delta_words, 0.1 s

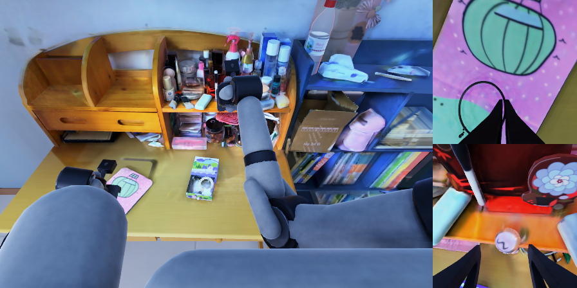R 44 410 604, -10 64 76, 99 0 13, 47. L -340 630 360, -1 94 35, 100 3 -5, 3. Base. Camera 670, 0 71 70, 100 0 0

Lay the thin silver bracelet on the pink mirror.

R right 0 tipaway 0 open 1 L left 2 down 9 near 2 tipaway 0 open 14 B500500500
